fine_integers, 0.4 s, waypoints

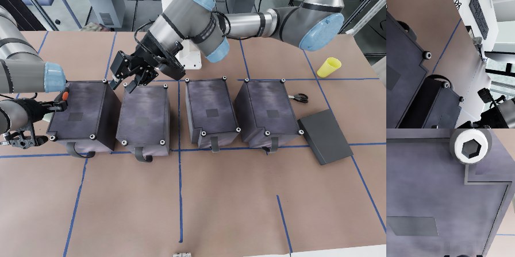R 460 -436 184, -67 1 -74, 0 -100 0, 33. L 497 -163 317, 38 -73 -57, 38 -45 81, 55. Camera 807 9 705, -40 7 -91, 6 100 5
46018,-43611,18406,-29270,52,11285,3348,49688,-16258,31728,20886,6574,2014,5546

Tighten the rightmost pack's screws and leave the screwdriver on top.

46208,-43610,17843,-29274,34,11287,995,49694,-16250,31745,20894,6574,2017,5575
